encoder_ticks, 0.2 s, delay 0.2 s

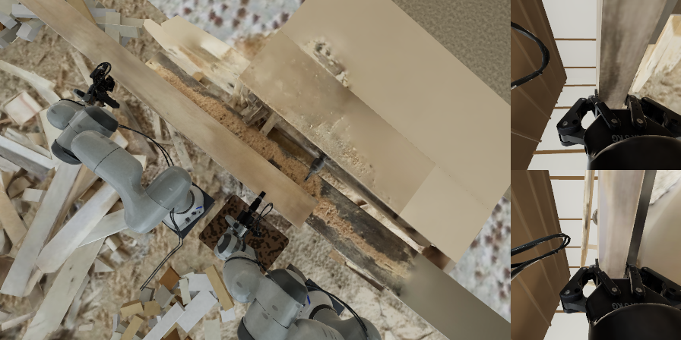R joints 88 53 4 -114 -93 87 77, 245 123 26, 100 5 0, 0 0 -100, 53. L joints 88 71 1 -73 -107 102 56, 249 1141 26, 94 33 -2, -2 0 -100, 53. Camera 196 127 1094, 11 9 -99, 63 -78 0
3053,2648,2096,755,994,3037,2928,53,3047,2850,2061,1216,831,3210,2690,53

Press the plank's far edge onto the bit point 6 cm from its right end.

3054,2651,2094,773,983,3043,2910,13,3049,2854,2059,1241,827,3212,2669,12
